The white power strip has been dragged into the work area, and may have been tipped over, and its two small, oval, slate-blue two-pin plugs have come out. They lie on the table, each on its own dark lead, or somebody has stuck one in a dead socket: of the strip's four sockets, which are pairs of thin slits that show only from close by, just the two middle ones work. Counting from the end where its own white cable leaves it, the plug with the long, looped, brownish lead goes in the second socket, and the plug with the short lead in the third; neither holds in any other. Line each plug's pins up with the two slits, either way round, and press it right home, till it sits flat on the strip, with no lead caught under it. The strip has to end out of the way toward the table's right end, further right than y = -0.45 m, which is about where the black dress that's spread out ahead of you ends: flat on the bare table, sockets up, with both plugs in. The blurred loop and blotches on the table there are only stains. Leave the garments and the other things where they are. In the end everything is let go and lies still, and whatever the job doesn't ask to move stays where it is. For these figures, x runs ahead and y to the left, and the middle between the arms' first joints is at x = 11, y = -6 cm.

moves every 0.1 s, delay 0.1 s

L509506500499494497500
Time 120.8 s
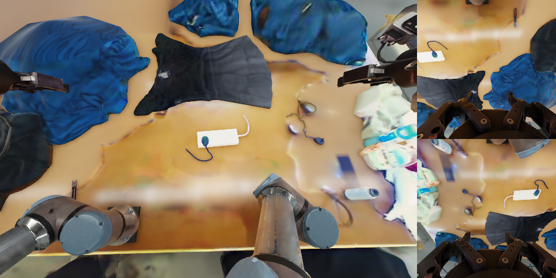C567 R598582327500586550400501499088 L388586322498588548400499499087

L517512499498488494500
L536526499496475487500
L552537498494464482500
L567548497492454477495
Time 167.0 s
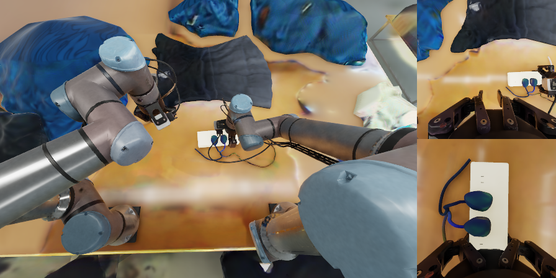C567 R526688328500600500490500599081 L453633320500600502600499504039

R515454501
R528457501
R551469502
R570479503
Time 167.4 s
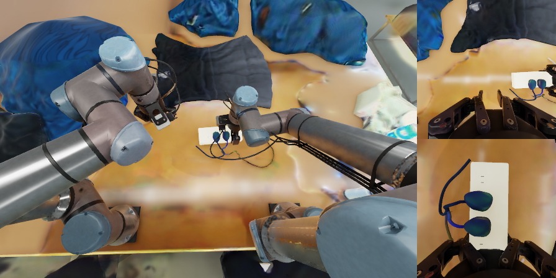C567 R530677329500600500490500599081 L453633320500600502600499504039

R586489502
R595494502
R600497502
R603498501
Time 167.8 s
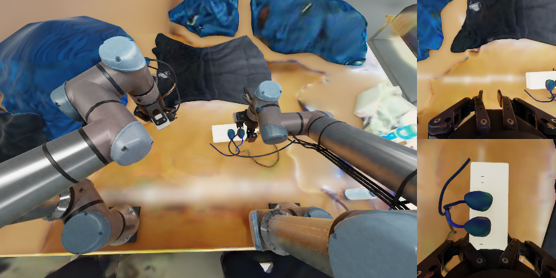C567 R551674330500600500490500599081 L453633320500600502600499504039

R604499501
R604499501
R605500501
R605500501
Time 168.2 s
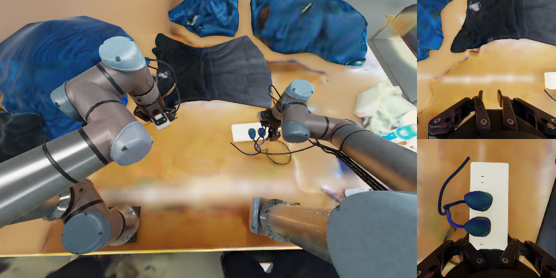C567 R576673331500600500490500599081 L453633320500600502600499504039

R605500501
R605500501
R605499502
R605499502
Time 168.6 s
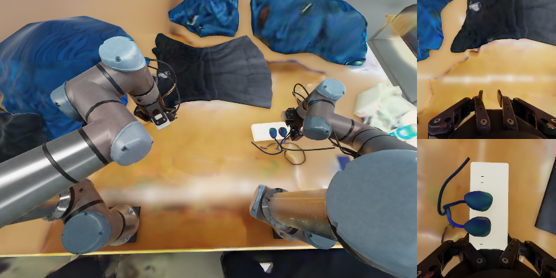C567 R601673332500600500490500599081 L453633320500600502600499504039

R605499501
R605499501
R594506501
R584513501
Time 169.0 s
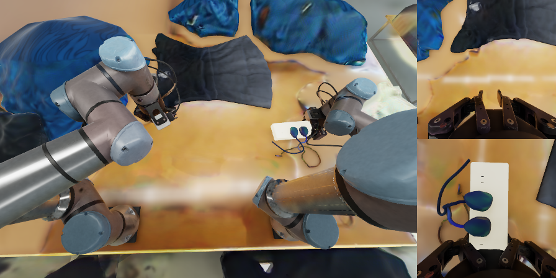C567 R623673333500600500490500599081 L453633320500600502600499504039

R561524501
R541533501
R524536500
R513536500
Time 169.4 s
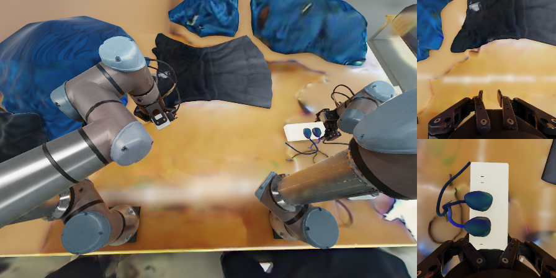C567 R640679334500600500490500599081 L453633320500600502600499504039

R506528499
R503519499
R501511500
R501506500
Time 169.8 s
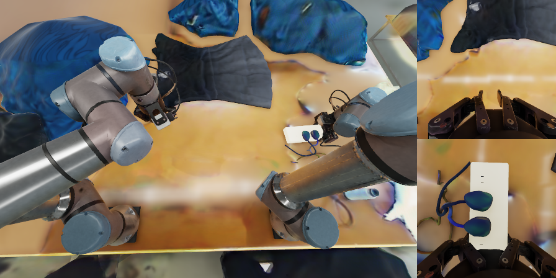C567 R641685334500600500490500599081 L453633320501600502600499504039

R500503500
hold
hold
hold
